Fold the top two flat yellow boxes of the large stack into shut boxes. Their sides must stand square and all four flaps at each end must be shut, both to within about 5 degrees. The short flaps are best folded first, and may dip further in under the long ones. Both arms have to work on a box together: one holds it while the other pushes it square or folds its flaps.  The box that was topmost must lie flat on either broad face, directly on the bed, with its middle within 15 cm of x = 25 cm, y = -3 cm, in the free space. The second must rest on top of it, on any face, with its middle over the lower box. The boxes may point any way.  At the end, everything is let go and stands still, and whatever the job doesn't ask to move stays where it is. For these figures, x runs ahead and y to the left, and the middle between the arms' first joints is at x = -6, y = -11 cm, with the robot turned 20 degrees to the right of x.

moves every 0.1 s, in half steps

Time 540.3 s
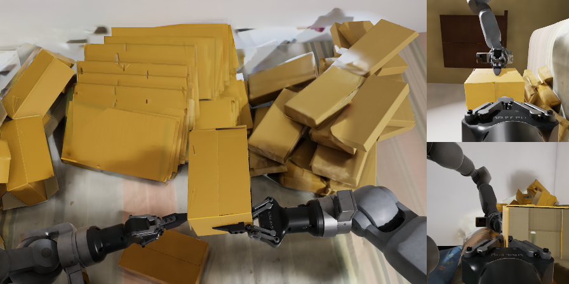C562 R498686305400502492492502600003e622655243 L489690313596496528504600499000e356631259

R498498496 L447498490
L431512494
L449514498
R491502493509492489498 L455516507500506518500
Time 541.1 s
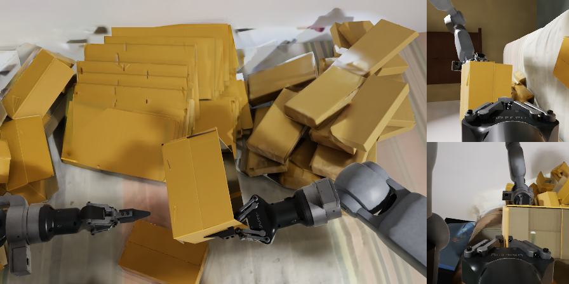C562 R493688300406525477474491596003e621650252 L466693314597521513479598501000e364596272

R483518488519478476498 L444510521504518534500
R485520490519478474498 L444514521502520536500
R489522491519478474498 L446512520504520536500
R489522493519478476498 L444514521504518534500
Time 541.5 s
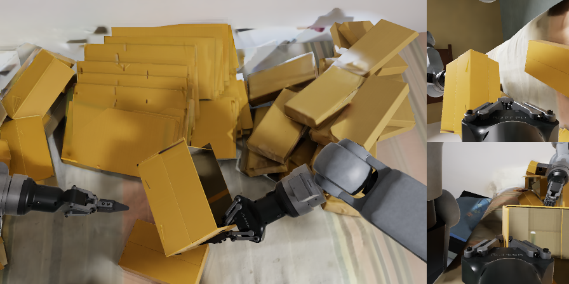C562 R491693298418546468456485589003e616645262 L455695317590545500456589507000e372581275

R491524495519478476498 L444514519502518534500
R491526495519478474498 L444516517502520534500
R494526497519478474498 L445518514504520534500
R493526495519478474498 L445524512504518534500e556458532
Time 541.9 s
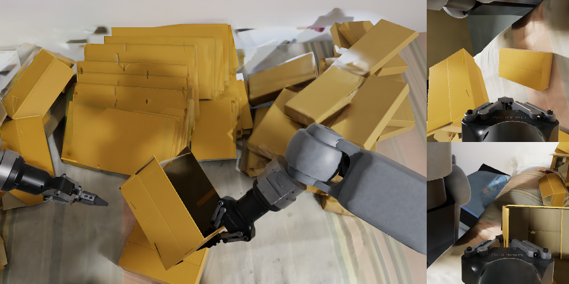C562 R489699297434566463440483578003e610639272 L443699320575565489436575516000e381571279

R496526496519478474498 L447528508502520534500e563460537
R496526496519478476498 L463538492502520534500
R496528498519478476498 L480542480502518534500
R498528496519478474498 L497524476500512518500
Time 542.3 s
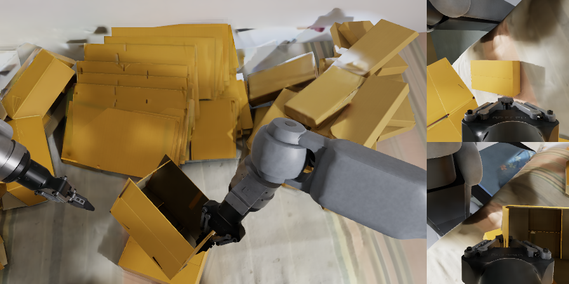C562 R489706297454582465425486565003e601633281 L436706319555581482423558527000e392565285

R498528496519478474498 L507506487e528490517
R498528498519478474498e441446545 L504502496e524494515
R498528498519478474498e435442546 L502502496
R500528502521476473498 L502502496
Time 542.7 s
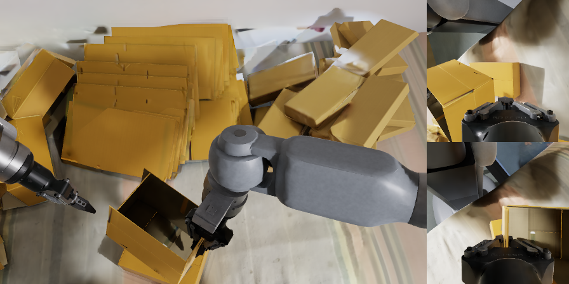C562 R489711297473592471415492552003e591625289 L436706318554582481423558528000e395564287

R502528500519476474498
R500528498519478472498
R500530500519478472498 Le515496510
R500526500514482480498 Le517496510
